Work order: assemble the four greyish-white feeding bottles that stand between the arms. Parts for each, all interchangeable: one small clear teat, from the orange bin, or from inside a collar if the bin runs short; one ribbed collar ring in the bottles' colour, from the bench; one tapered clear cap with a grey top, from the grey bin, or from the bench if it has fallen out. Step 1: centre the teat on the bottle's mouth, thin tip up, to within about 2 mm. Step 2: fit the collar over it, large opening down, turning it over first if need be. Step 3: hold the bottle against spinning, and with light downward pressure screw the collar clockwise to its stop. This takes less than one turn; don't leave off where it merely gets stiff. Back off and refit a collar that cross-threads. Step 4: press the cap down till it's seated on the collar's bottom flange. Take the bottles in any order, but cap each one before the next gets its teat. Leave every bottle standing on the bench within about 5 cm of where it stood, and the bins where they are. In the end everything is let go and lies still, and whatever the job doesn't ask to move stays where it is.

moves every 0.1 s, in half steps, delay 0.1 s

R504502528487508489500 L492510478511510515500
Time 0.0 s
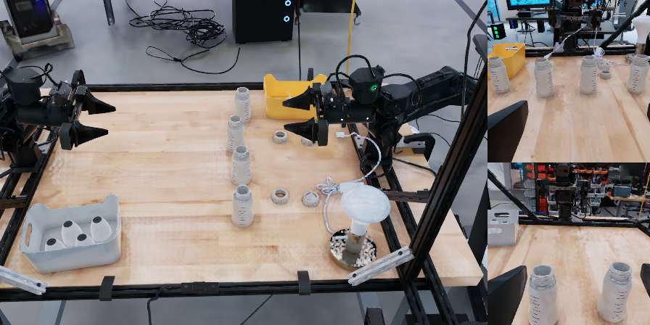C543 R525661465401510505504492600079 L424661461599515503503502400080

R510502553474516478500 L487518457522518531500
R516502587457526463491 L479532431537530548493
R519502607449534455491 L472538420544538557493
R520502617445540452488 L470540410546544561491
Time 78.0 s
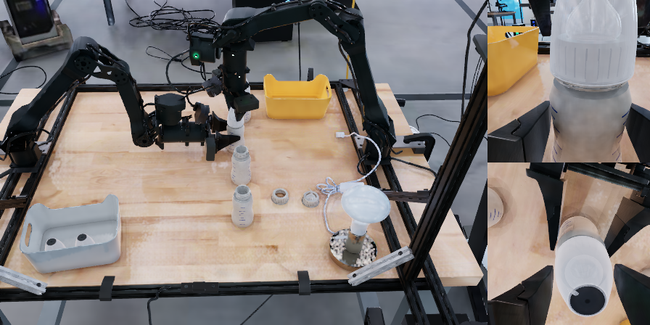C543 R496676485499600500457500590041 L499690486598511515515500401046

R500504500500500500511
hold
hold
hold
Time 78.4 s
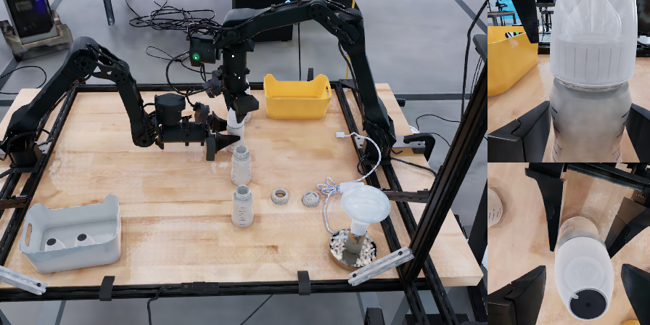C543 R496677485499600500457500590052 L499690486598511515515500401046

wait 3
R500472500 L500500498500502500521
R500442500 L498500500500500500521
R515438513500514500500 L500500500500500500518
R532450524500530498500
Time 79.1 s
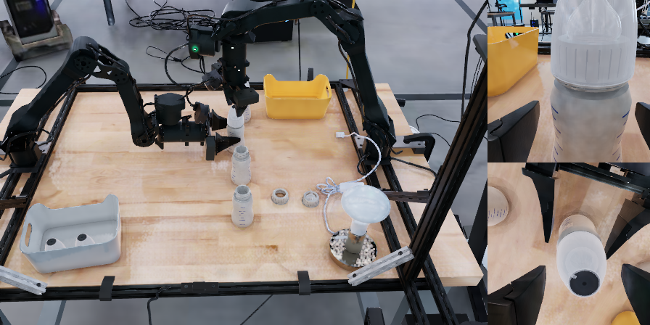C543 R497669486499600500458500591052 L499690486598511515515500401065

R560474552498562500500 L470492494
R585490572498584500500 L439484488
R596500584498596500495 L419474457511510517500
R598502579498598500495 L417464428522520535500
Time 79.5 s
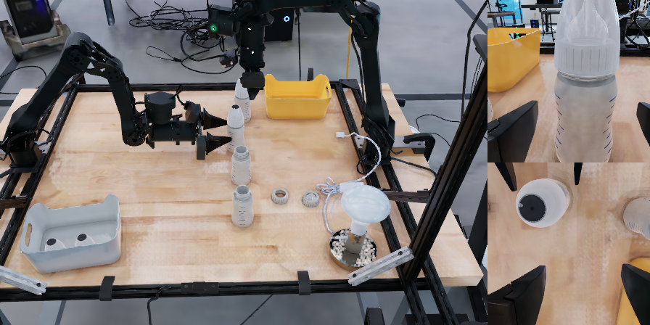C543 R509665497500600500501500600051 L491687484598512514514501401065

R596504580498598500494 L413462404533530546500
R596508580498600500500 L415460400536534550500
R589530576498600500495 L413466396536536550500
R583552568498598500500 L410472394536536550500
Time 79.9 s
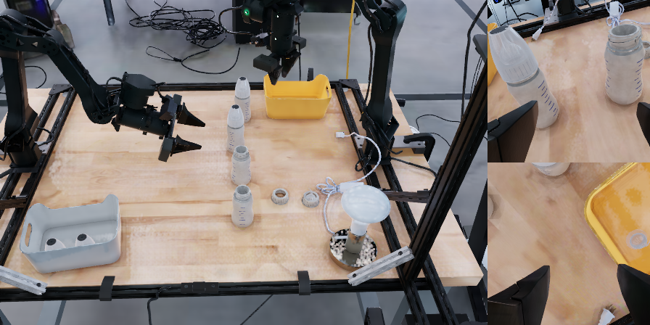C543 R528666513501600500565500576045 L474679466591540500489523403065

R572572561498596500495 L408484394534536550494
R568582557498596500500 L410492394533538548494
R553568542500574500500 L408500394531540548495
R538550531500554498500 L408500392531542548500
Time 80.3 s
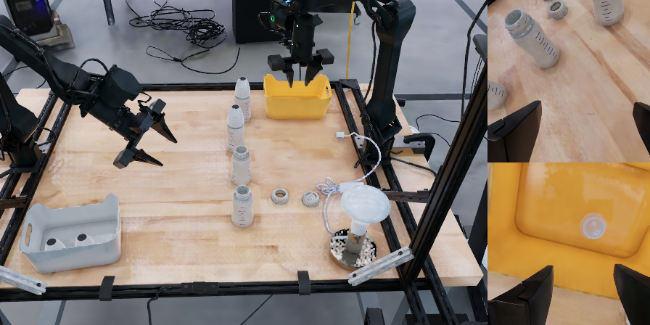C543 R543680526501600499598499520041 L456676444571570490455535418060

R515524515500524500500 L408504392529542548500
R506508504498508500500 L408508392529542546500
L408520394527544546500
L411530396525544548500
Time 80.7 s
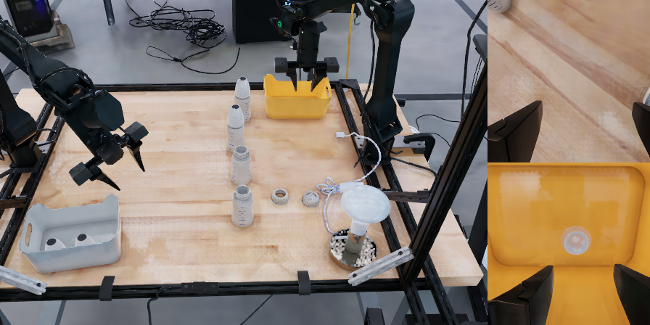C543 R546685528501600498600499504041 L437676423541591490423529444059

L413536400523544549495
L413538400521544547495
L431532423515536537500
L450524443512526527500
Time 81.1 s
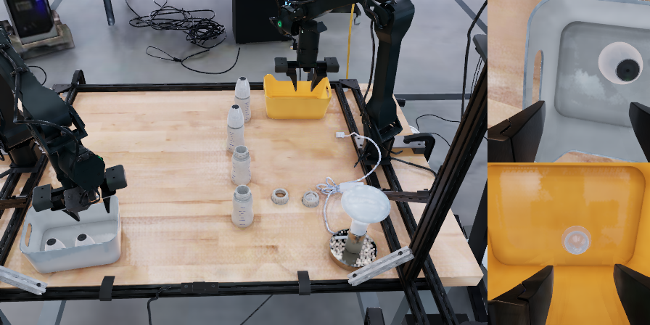C543 R546685528501600498600499504041 L418684402505600499403504476055

L478512473505512514500
L491502491502504504500
L500500500
hold
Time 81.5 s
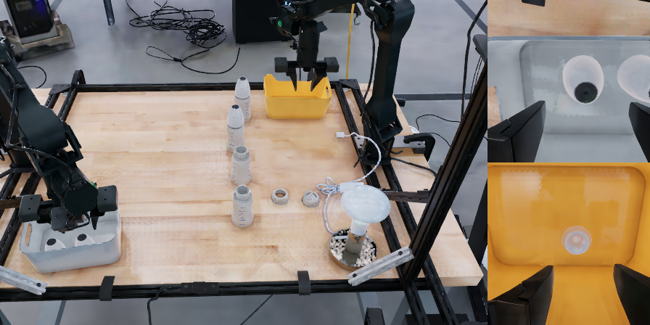C543 R546685528501600498600499504041 L416685398499600502402499481055

hold
hold
hold
R498524500 L500524498
R496544500 L500546498
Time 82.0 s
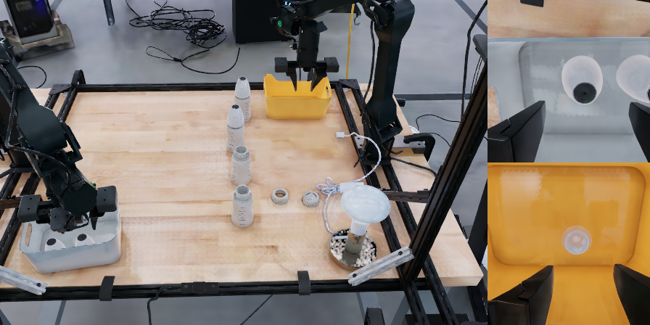C543 R546685528501600498600499504041 L415686398499600502402499481055

R498554500 L500560500
R498552500 L500556500
R498548500 L500544500
R500544500 L500530500
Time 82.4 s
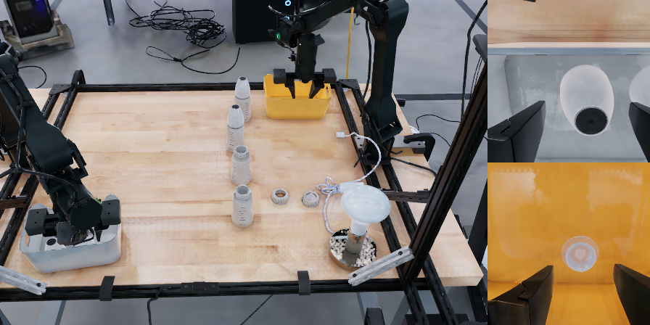C543 R546695528501600498600499504041 L416696398499600502402499481055

R500532500 L498514500498500502495
R500524500 L498506500500500502495
R500512500500500500495 L500500500500500500460
R502504498500500500495 L500498498500500500460
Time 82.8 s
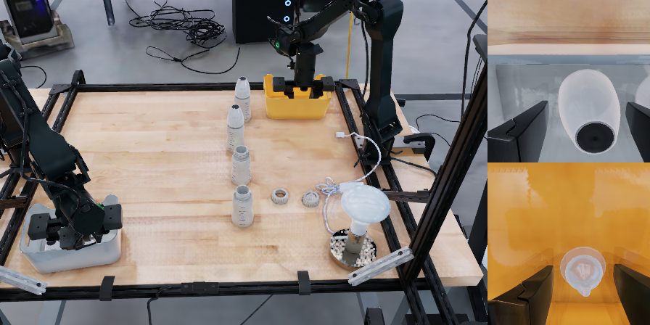C543 R546701528501600498600499504040 L415699398498600502402499481046

L500500502500500500460
L500500500500500500460
L500500500500500500460
hold
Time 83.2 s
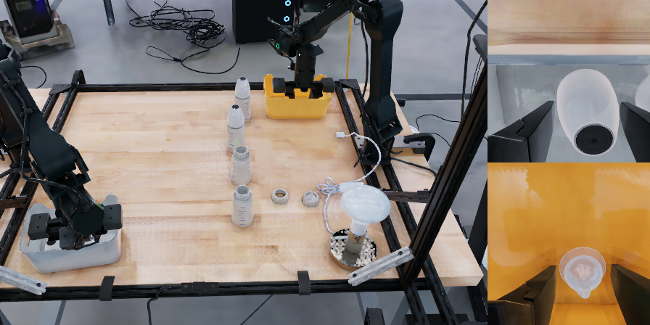C543 R546701528501600498600499504037 L415699398498600502402499481042

R500500500500500500478
R500500500500500500478
R500500500500500500486
R500500500500500500493
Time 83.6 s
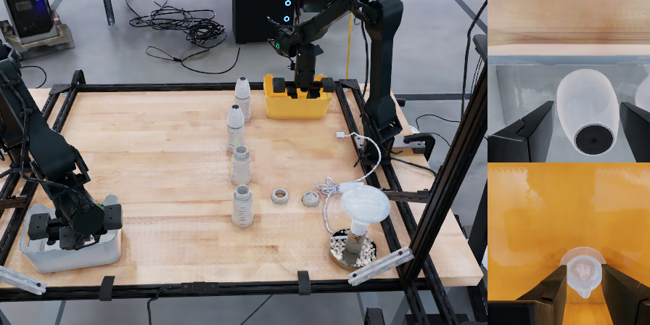C543 R546701528501600498600499504022 L415699398498600502402499481042

R500500500500500500493
R500500500500500500493
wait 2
L500478500
L500456500
R500478500 L500466500
R500456500 L500490500
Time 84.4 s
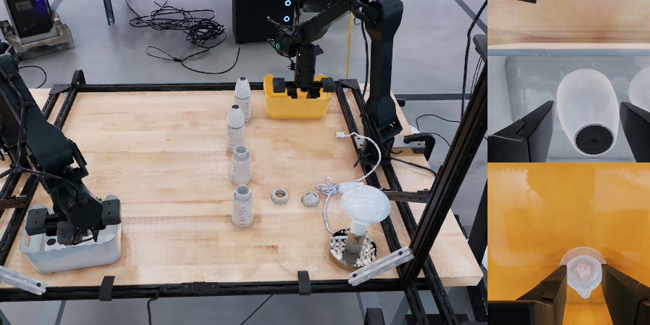C543 R546701528501600498600499504022 L416694398498600502402499481042

R498466502
R500490500
hold
hold
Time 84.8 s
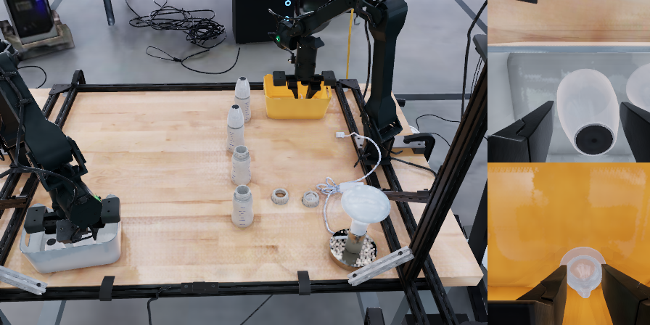C543 R546696528501600498600499504022 L416693398498600502402499481042

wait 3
L500468500500490500490
L500436502500478500490
L509412517500464500490
L518408533500454500490
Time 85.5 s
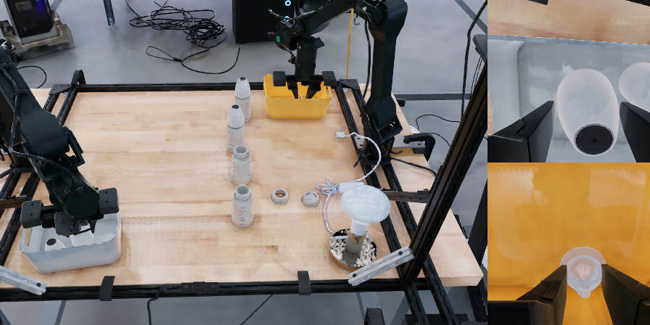C543 R546696528501600498600499504022 L416685398498600502404499471042

L539438569500450500490
L551470599500450500490
L562492616500452500490
L562498618500454500490
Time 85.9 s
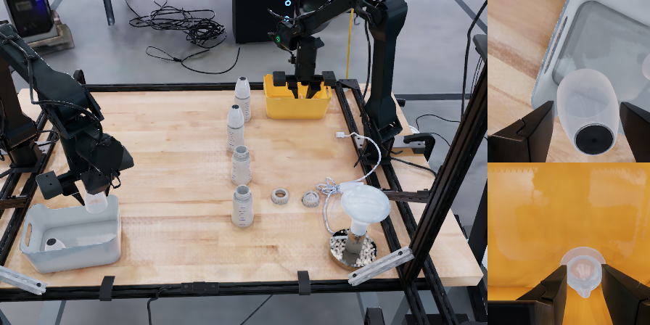C543 R546696528501600498600499504022 L426674416498600501422499438042

L562500620500454500490
L562500620500454500490
L562500620500454500490
L562502620500454500490
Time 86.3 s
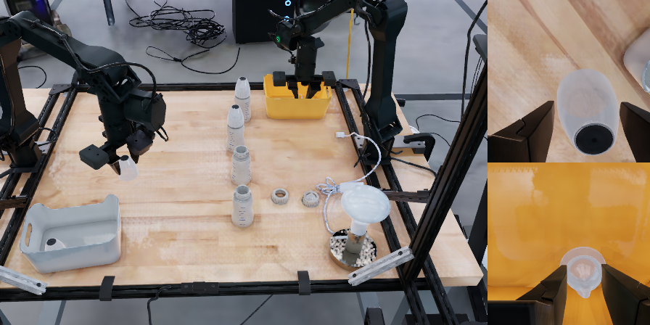C543 R546696528501600498600499504022 L437674437498600500443499418042

L562502620500454500490
L564500618500454500490
L564506618500452500490
R500500500500500500504 L562512618500452500490
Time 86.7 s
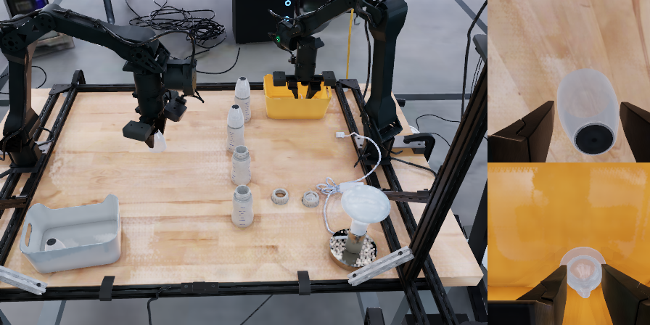C543 R546696528501600498600499504022 L451675464498600500476499403042

R500500502500500500490 L562530616500452500490
L560542612500452500490
R500500500500500500504 L560552610500452500490
L560552610500454500490
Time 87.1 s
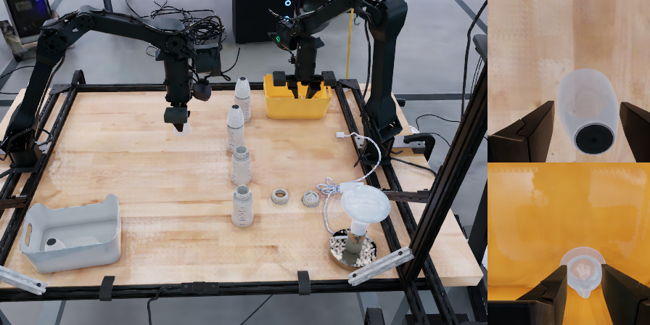C543 R546696528501600498600499504022 L462682483498600499505499400042

L551550595500460500490
L541548577500464500490
L523550543500480500490
L509552517
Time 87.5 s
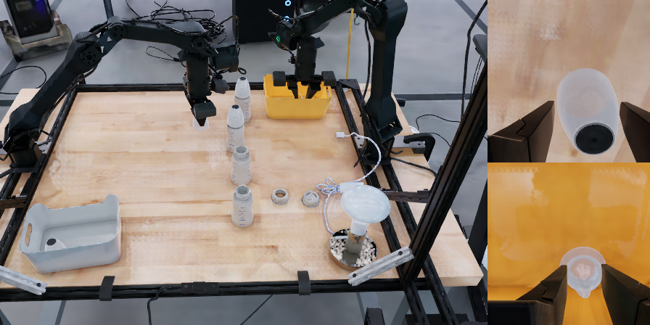C543 R546696528501600498600499504022 L471692501497600499532500405042

L502542502
L500530500
L500514500
L500506500
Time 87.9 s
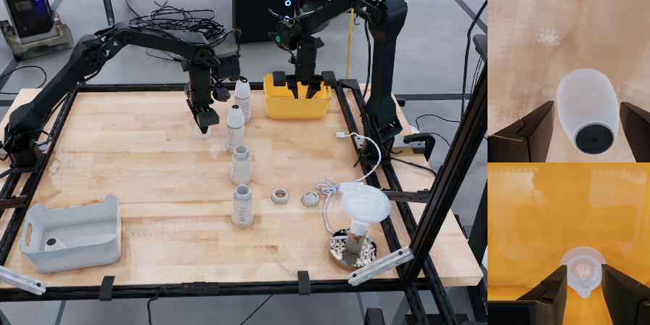C543 R546696528501600498600499504022 L472700502497600499533500406042

hold
hold
L500502500500500500514
L500502500500500500512
L500502500500500500511
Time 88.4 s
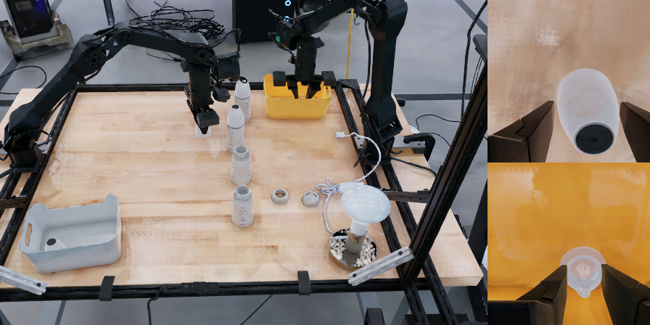C543 R546696528501600498600499504022 L472700502498600499533500406048

hold
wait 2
L498470500
L500440500
L504428498501504486500
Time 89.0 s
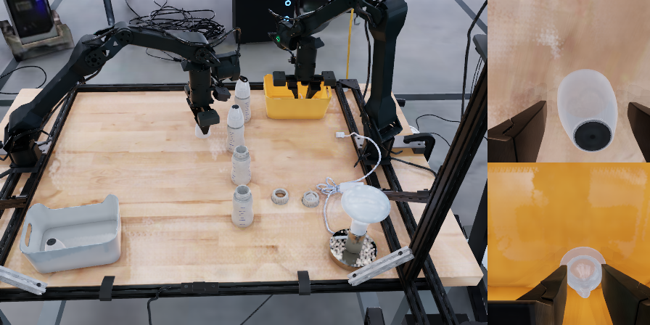C543 R546696528501600498600499504022 L472695502498600499533500405053

L504436498502506474500
L512458477505508460505
L517474457507510451505
L525488432508514437507
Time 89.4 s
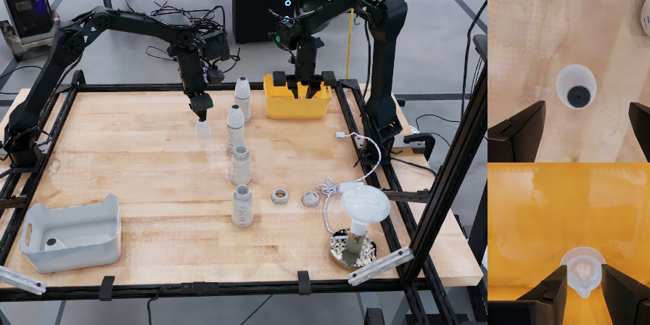C543 R546696528501600498600499504022 L474686498522598502527496404057

L529492420509516427505
L530494412509516423507
L532494406509516423505
L528494406511516423507
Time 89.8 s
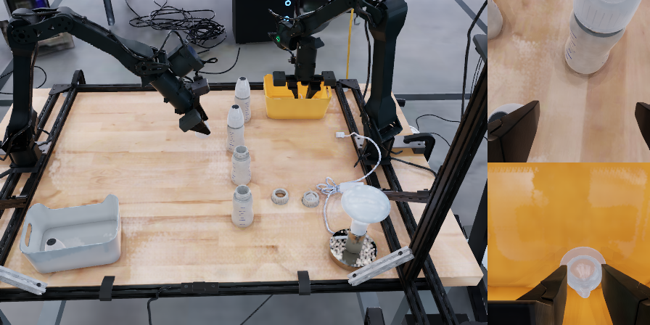C543 R546696528501600498600499504022 L478685483562578503514492401064

L528492406511518421505
L528492408509516423507
L526490412509516425505
L519494429508512443500
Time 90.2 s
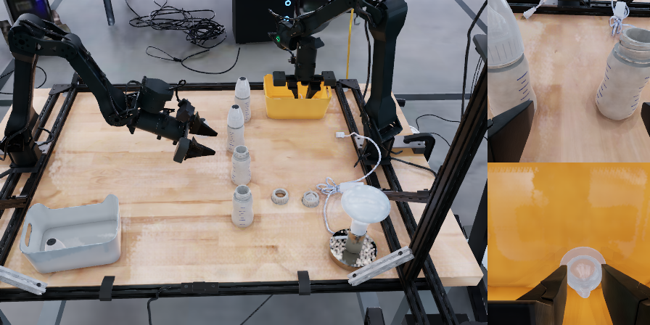C543 R546696528501600498600499504022 L485685465594535497499495400073

L512494447505508458500
L508496475503504480500
L503498492499502492500
hold
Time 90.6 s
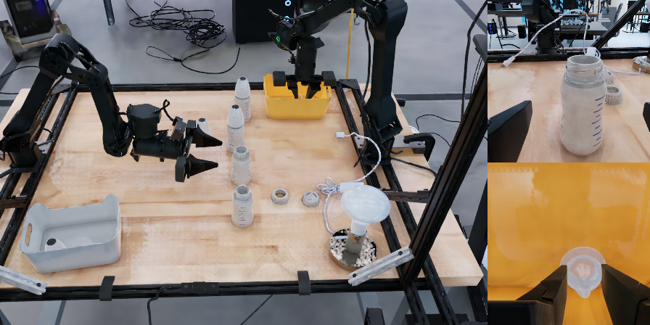C543 R546696528501600498600499504022 L487684456599512493493499400074

hold
hold
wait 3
L524514496500500500495
L550528493500500500495
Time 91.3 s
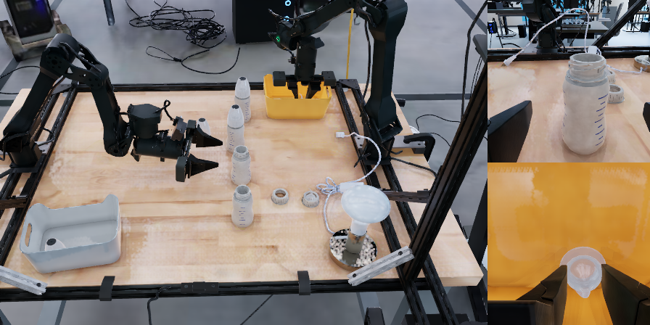C543 R546696528501600498600499504022 L488684456599511493493499400073

L562528492500500500493
L562524492
L548514495
L532506498
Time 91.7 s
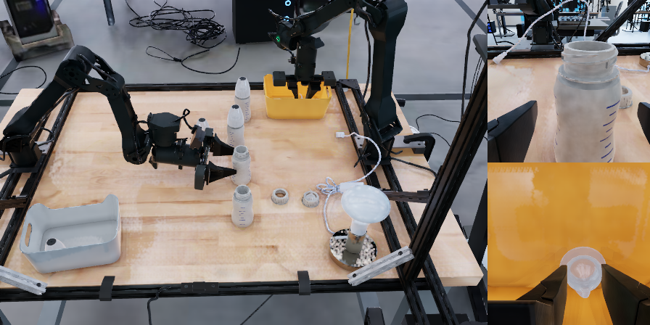C543 R546696528501600498600499504022 L499689454599511492492499400066

L514502499500500502492
L506500498500500500492
L500500498500500500495
hold
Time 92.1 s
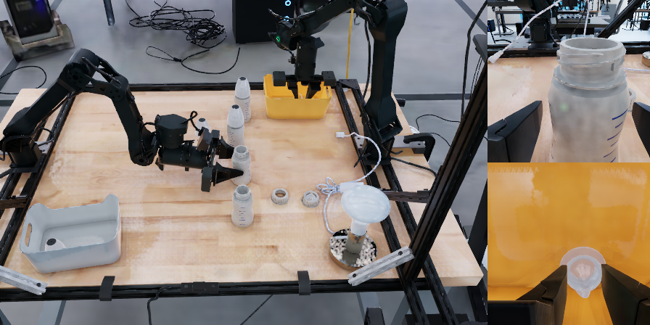C543 R546696528501600498600499504022 L502690454599511492492499400059

hold
hold
L500502500500500500460
L500502502500500500460
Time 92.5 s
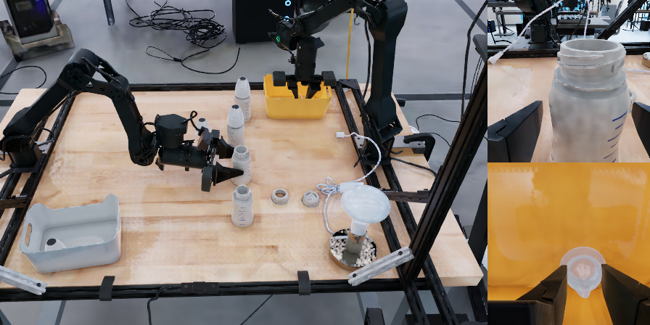C543 R546696528501600498600499504022 L502690454599511492492499400053

L500500502500500500460
L500498498500500500460
L500500498500500500460
hold
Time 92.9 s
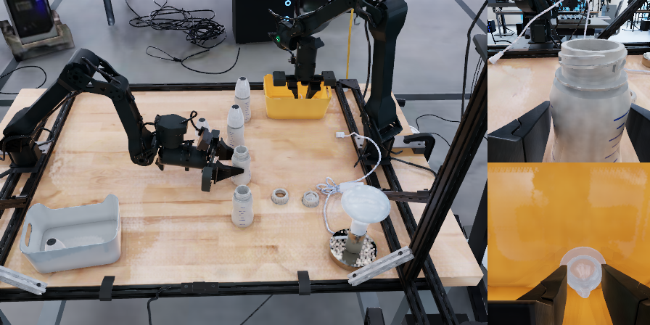C543 R546696528501600498600499504022 L502690454599511492492499400046

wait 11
R500466500500490500500
R500434500500480500500
R496396496500470500500
R495378492500462500500
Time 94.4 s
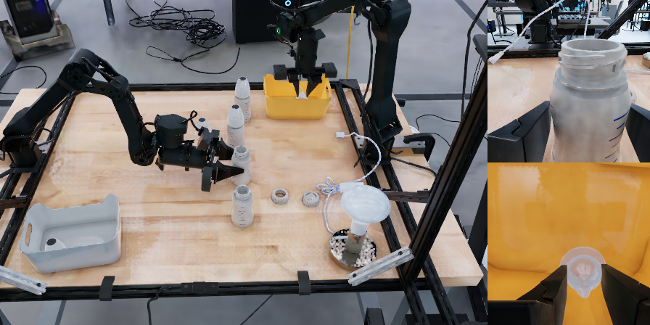C543 R545685529501600498599499515022 L502690454599511492493499400046

R475398464502458502500
R459432435500458500500
R439470404500458500500
R432488390500460500500
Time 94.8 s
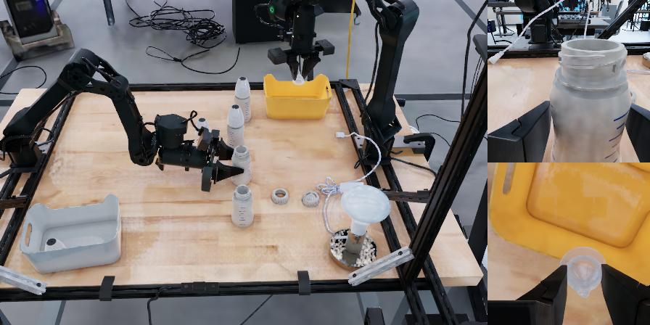C543 R538669517501600499590499544022 L502690454599511492493499400046

R428500381500460500500
R430500383500462500500
R430500383500460500500
R428500385500460500500
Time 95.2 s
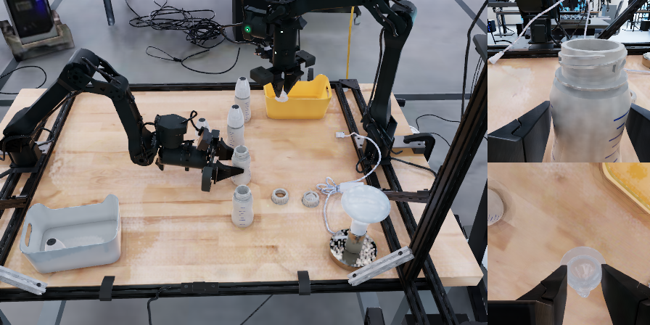C543 R526669496502600499576499564022 L502690454599511492493499400046

R428500383500460500500
R428500383500462500500
R428500383500462500500
R428500385500460500500
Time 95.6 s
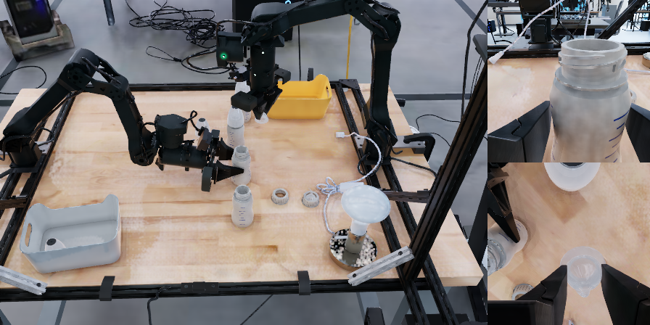C543 R511670472502600500556499583022 L502690454599511492493499400046

R444502410500468500500
R457506433500474500500
R477522463500486500500
R489534481
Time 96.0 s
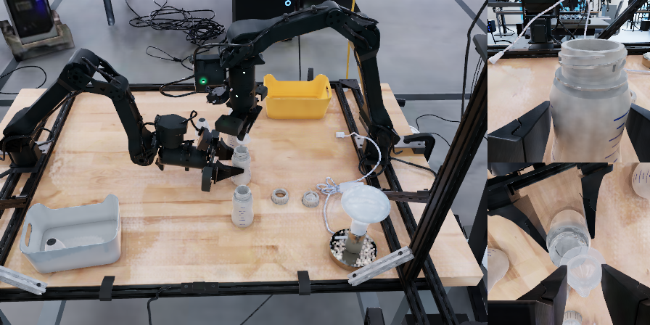C543 R501671455502600500537499593022 L502690454599511492493499400046

R496526496
R500510498
hold
hold
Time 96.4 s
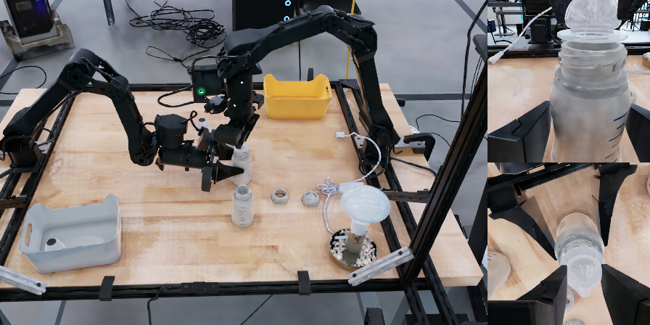C543 R500675454502600500536499593022 L502690454599511492493499400046

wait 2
R498502500
R498508500
R498506500
hold
R500500500500502500516
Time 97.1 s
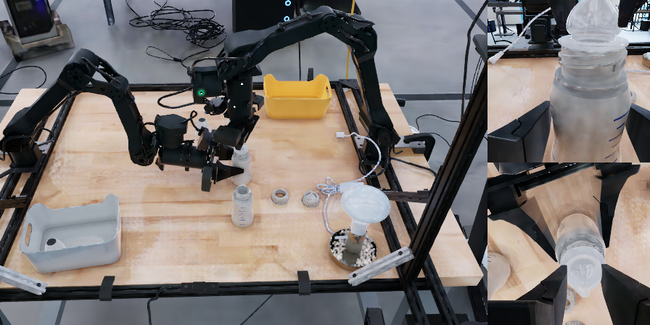C543 R500676454502600500536499593022 L502690454599511492493499400046

R500502500500502500516
R500500500500500500512
hold
hold
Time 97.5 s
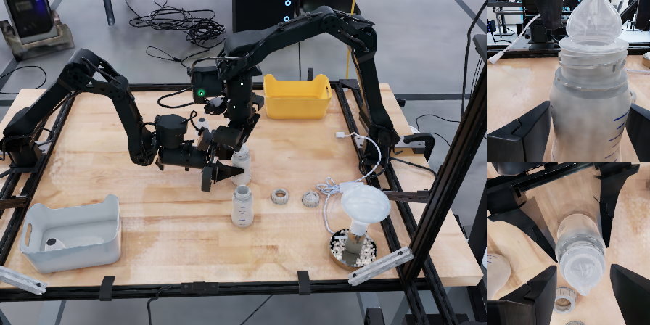C543 R500676454502600500537499593036 L502690454599511492493499400046

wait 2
R500470500
R500440500
R502430498500480502500
R504440498500458502500
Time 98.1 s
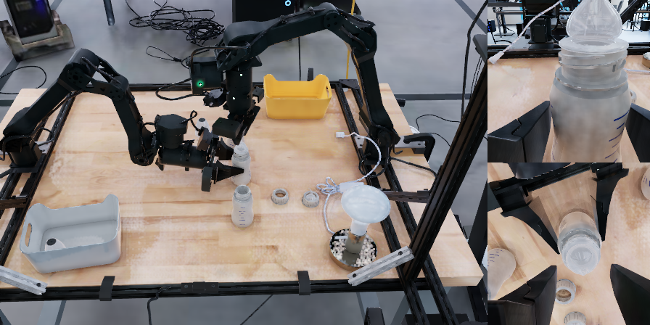C543 R500669454502600500535499594036 L502690454599511492493499400046

R521462491502432500500
R539480485502418500500
R551494478500402500500
R555498478500394500500
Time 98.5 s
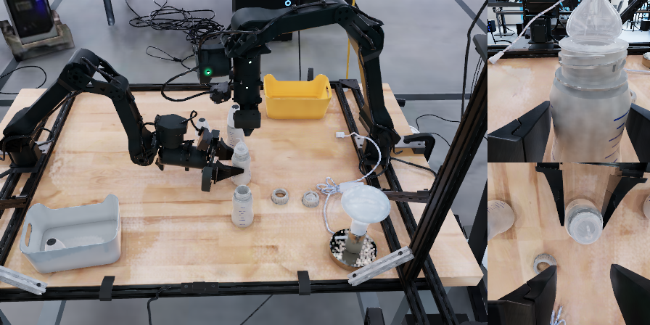C543 R505662452502600501488500599036 L502690454599511492493499400046

R560498474500390500505
R564500474502392500505
R564502474502392500505
R562504474502390500500
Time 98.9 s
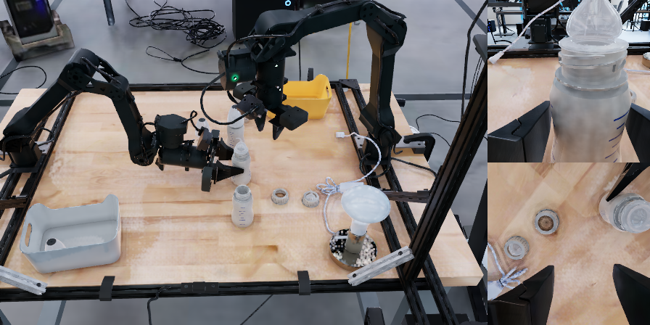C543 R519661446501600500417501556041 L502690454599511492493499400046

R558512476500390500500
R555520478500392500500
R547532481502392500500
R541538481502392500500
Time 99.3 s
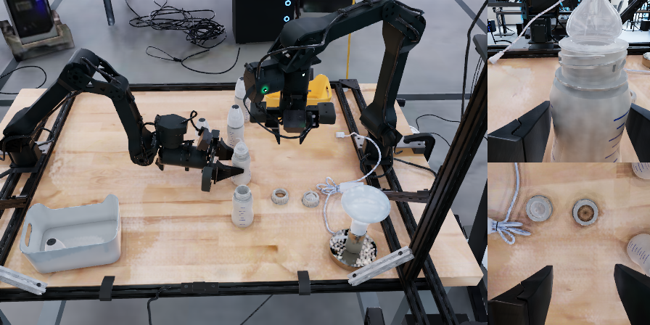C543 R530665442501600500401501483042 L502690454599511492493499400046

R537550485500392500505
R533556488500390500505
R529562488500390500505
R529562486500390500500
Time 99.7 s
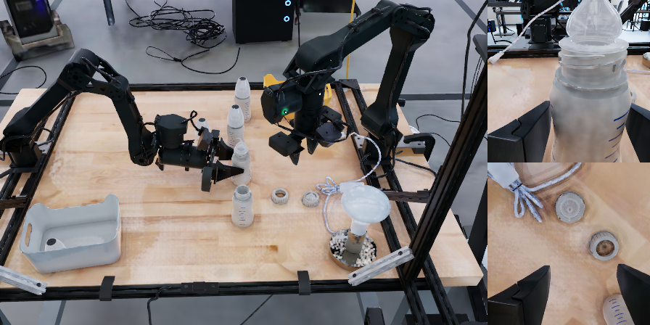C543 R537676439501600500441501419046 L502690454599511492493499400046

R527562488500394500500
R527562488500394500500
R521548491500416500500
R516534493500438500500
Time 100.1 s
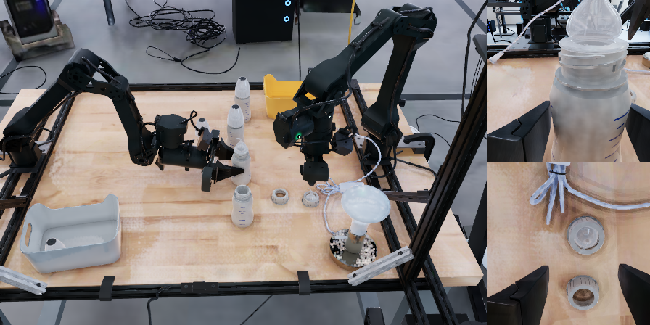C543 R542686438502600500500500400047 L502690454599511492493499400046

R508516497500472500500
R502506498500492500500
hold
hold
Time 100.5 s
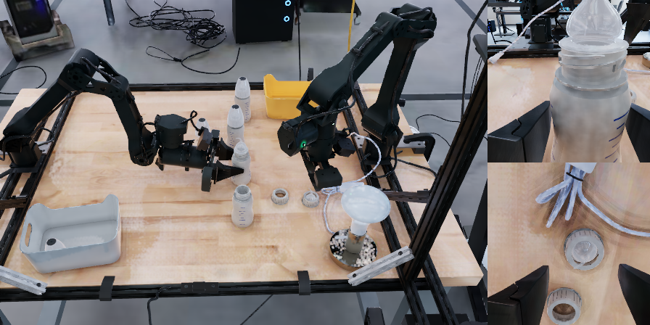C543 R543689437502600500519500402047 L502690454599511492493499400046

hold
hold
R498522494500498500500
R497544490
R500556494
